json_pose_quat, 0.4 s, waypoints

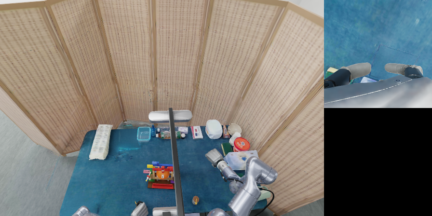R 398 -333 187, 0 0 -100, 91 42 0, 22, tips -11 100 116, -23 127 134, -28 81 85, -45 83 78, -63 85 72. L 176 166 9, 34 22 -91, 49 -87 -2, 25, tips -5 93 119, 14 120 146, 16 84 79, 34 90 74, 51 88 66. Camera -97 30 1247, 69 -3 -72, -4 -100 0
{"right": {"position": [0.398, -0.333, 0.187], "rotation": [0.002, 0.538, 0.843, -0.001], "gripper": 0.022, "thumb": [-0.011, 0.100, 0.116], "index": [-0.023, 0.127, 0.134], "middle": [-0.028, 0.081, 0.085], "ring": [-0.045, 0.083, 0.078], "little": [-0.063, 0.085, 0.072]}, "left": {"position": [0.176, 0.166, 0.009], "rotation": [0.064, -0.946, -0.248, -0.198], "gripper": 0.025, "thumb": [-0.005, 0.093, 0.119], "index": [0.014, 0.120, 0.146], "middle": [0.016, 0.084, 0.079], "ring": [0.034, 0.090, 0.074], "little": [0.051, 0.088, 0.066]}}

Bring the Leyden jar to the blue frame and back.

{"right": {"rotation": [0.002, 0.539, 0.842, -0.001], "gripper": 0.028, "thumb": [-0.011, 0.100, 0.115], "index": [-0.023, 0.126, 0.134], "little": [-0.063, 0.085, 0.073]}, "left": {"position": [0.177, 0.166, 0.029], "rotation": [0.066, -0.947, -0.241, -0.200], "gripper": 0.000, "thumb": [-0.006, 0.095, 0.114], "index": [0.014, 0.113, 0.144]}}
